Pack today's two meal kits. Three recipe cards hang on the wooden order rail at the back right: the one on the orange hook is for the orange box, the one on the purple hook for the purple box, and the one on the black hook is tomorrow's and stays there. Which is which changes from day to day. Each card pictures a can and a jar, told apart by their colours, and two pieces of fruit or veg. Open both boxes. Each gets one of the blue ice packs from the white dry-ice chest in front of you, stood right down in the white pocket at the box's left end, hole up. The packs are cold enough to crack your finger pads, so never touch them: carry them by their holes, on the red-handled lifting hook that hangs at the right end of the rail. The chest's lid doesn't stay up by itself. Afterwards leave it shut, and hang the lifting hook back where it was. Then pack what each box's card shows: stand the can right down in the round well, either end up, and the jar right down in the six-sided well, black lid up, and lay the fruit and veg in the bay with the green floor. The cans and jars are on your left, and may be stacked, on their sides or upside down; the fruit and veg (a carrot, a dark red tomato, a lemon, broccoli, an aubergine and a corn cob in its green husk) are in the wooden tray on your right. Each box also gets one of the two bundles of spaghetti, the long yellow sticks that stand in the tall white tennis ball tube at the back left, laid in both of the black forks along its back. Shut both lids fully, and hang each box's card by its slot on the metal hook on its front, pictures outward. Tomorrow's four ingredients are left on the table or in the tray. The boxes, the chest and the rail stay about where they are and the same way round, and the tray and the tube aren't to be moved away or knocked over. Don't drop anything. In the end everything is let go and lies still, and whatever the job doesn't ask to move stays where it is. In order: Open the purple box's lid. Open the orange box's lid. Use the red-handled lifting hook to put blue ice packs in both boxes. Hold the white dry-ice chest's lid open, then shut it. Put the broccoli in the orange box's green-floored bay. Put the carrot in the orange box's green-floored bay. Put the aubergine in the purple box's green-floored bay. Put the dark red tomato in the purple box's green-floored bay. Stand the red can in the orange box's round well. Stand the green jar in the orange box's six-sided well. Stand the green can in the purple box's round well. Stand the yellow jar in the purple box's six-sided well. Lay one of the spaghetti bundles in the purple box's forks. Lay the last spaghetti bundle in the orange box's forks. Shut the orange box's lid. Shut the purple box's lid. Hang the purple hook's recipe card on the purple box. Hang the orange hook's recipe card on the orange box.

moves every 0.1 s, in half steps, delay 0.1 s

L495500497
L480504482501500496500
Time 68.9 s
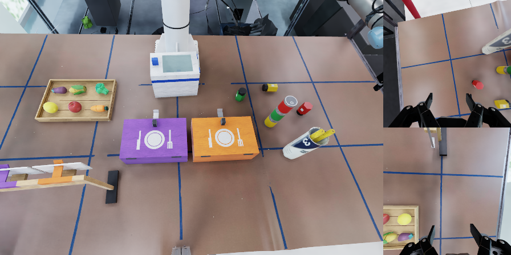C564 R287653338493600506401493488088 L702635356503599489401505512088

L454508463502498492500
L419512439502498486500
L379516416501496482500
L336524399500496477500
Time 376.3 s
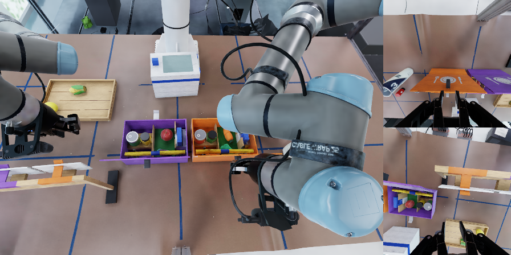C564 R418629300499599516403502477040 L548625280499593538400500495036

R660390418510512503500
R634402438508510500500
R600422458506508500500
R565448474504504499500
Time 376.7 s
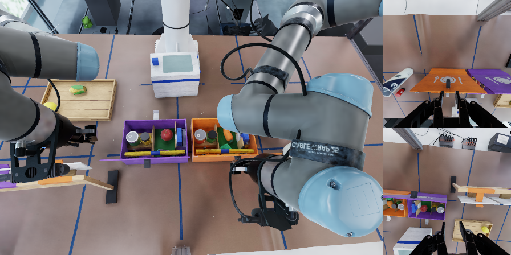C564 R437617289499598520402502482040 L548625280499593538400500495036

R537468485
R519482492
R509490496
R505494497
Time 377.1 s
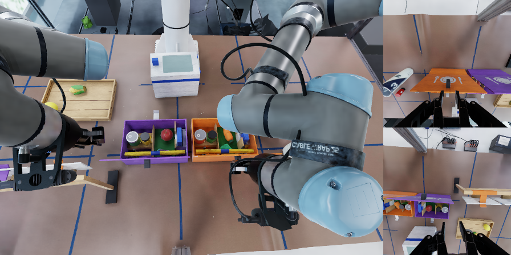C564 R443612287499598521401503484040 L548625280499593538400500495036

R502496499
hold
hold
hold
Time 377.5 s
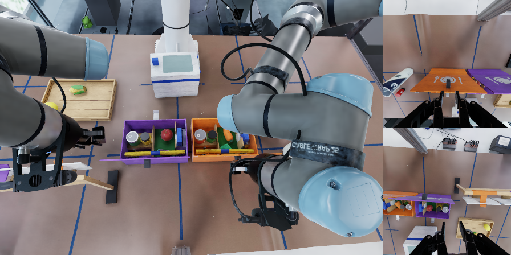C564 R444611287499598521401503484040 L548625280499592538400501495036

R505506495
R527518484502504501500
R556538467504506501500
R589560453506510502500
R618580446510512503500
R634592446512512503500
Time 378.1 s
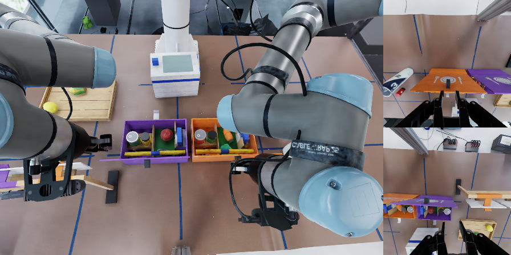C564 R449615283499597523401503486040 L548625280499593538400501495036

R640598454512514503500
R633594467512512503500
R617584481510512503500
R589566491508508502500
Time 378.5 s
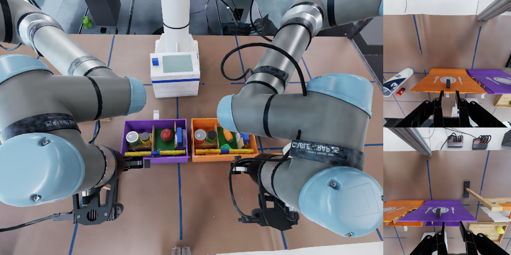C564 R465626277500596527400502492040 L548625280499593538400500495036

R561544497506506502500
R537528501
R520516503
R512510503
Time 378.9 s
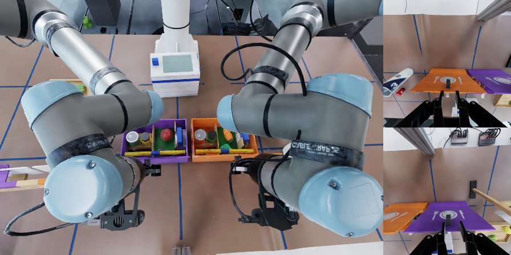C564 R473632276500596530400501495040 L548625280499593538400500495036

R507506504
R505504503
R503504503
hold
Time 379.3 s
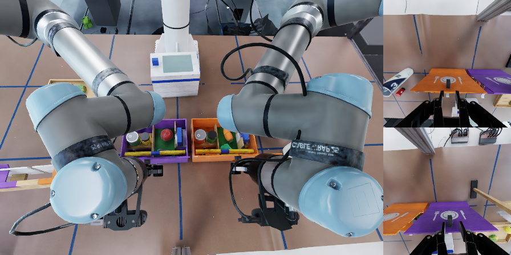C564 R474632276500595530400501495040 L548625280499593538400500495036

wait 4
R500502500 L501510502
R499504502 L501522502
R499506502 L501534504
R501508504 L500544506
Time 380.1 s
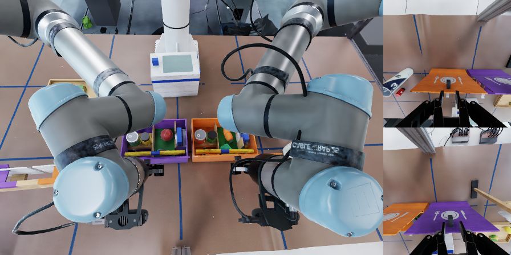C564 R474633276500595530400501495040 L549626280498593538400500495036

R499510504499498502500 L498550508
R499512504 L500552508
R499510504 L500542508
R498518506 L499542510
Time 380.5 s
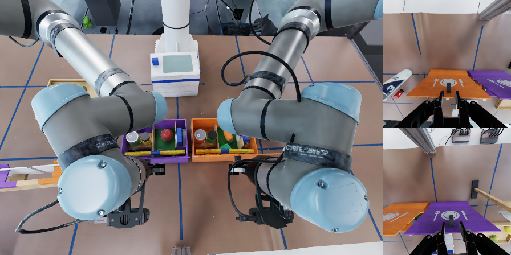C564 R475633277499595530400501495040 L549631281498593538400500495036

R499528510 L499544510
R499534510 L499542512
R499540512 L498544514
R498544514 L498546516
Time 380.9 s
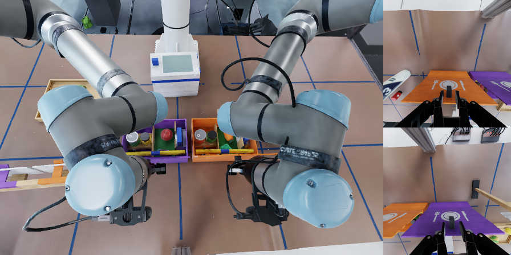C564 R475636278499595530400501494040 L549636282499593538400501495036

R498544514 L497544518
R497538512 L498538516
R497532510 L496530514
R497522505501500502460 L497520510502502501464
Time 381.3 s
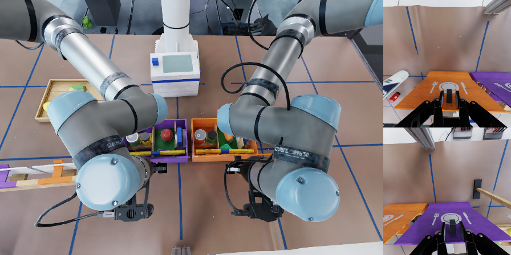C564 R475641279499595530400501494040 L549641283499593538400501495036

R497514503501500502460 L496512507502502501464
R496508501501500502460 L497508505502502501464
R498502499 L497504503
R500498500500498500468 L498502501500500500471
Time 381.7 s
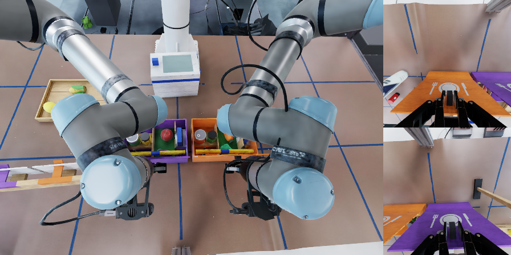C564 R475643280498595530400500494025 L549642284499592538400500495023

R500496500500500500482 L498500501500500500483
R499492510496500499483 L497496512496500501483
R499488520492500500483 L496490522492500500483
R496484530490500499483 L496486532487500501490
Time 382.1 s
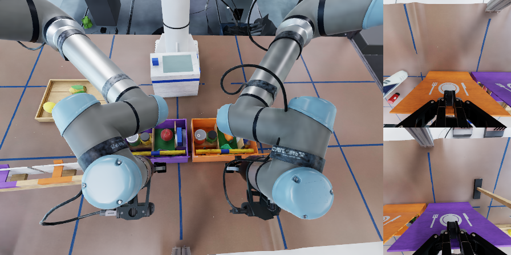C564 R475642280498595530400500494017 L549642284499593538400500495017

R494486530490500499490 L498486532488500499490
R495486534488500499490 L499486537488500499490
R494486538488500499490 L498488541488500499490
R496486540486500498490 L499488543485500500490
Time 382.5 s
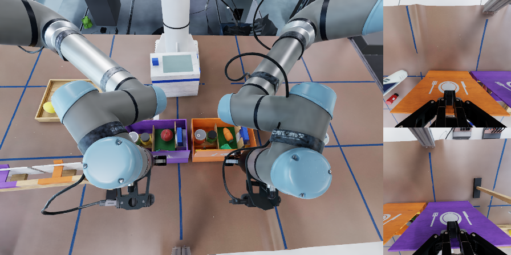C564 R475641284498597526400500494017 L548641288499594533400500496017

R495488536488500499490 L498490539487500501490
R494490538488500499490 L499490541485500500490
R494490540488502499490 L499492543486500498490
R495492542486502498490 L498492545486500498490
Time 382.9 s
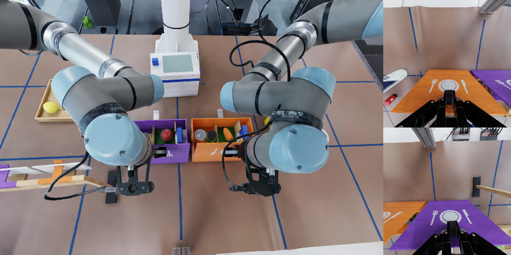C564 R475639288498598521400500493017 L548639293499596528400500496017

R494492538488502499490 L500494539488500499490
R496494540488500499490 L499496541486500498490
R495496542488500499490 L499498541485500500490
R495498544486500498490 L498498545484500500490
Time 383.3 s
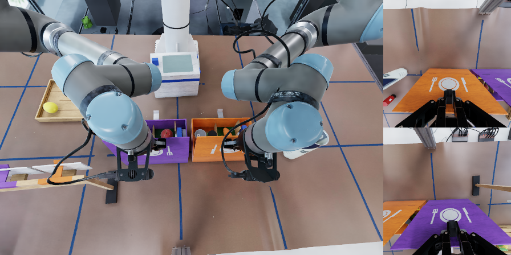C564 R474638293499599516400500494017 L548639298499597523400500496017

R494500540488500499490 L500500539485498500490
R496500540488500499490 L499502541485498500490
R496502540488500499490 L499504543486498498490
R495504544486500498490 L498504545486500498490
